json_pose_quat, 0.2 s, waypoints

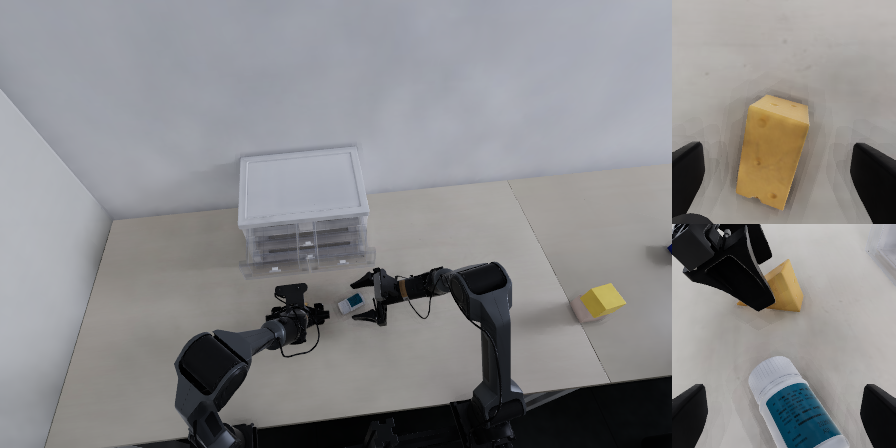R 316 -39 47, 7 90 -43, 100 -9 -2, 88. L 303 121 42, 51 0 -86, -2 -100 -2, 83. Camera -109 37 1043, 57 -4 -82, -10 -99 -2
{"right": {"position": [0.316, -0.039, 0.047], "rotation": [0.366, -0.627, -0.568, -0.388], "gripper": 0.088}, "left": {"position": [0.303, 0.121, 0.042], "rotation": [0.005, -0.965, 0.011, -0.264], "gripper": 0.083}}

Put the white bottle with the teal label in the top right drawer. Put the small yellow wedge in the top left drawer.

{"right": {"position": [0.319, -0.025, 0.029], "rotation": [0.360, -0.636, -0.565, -0.384], "gripper": 0.083}, "left": {"position": [0.314, 0.122, 0.030], "rotation": [0.006, -0.964, 0.007, -0.265], "gripper": 0.075}}
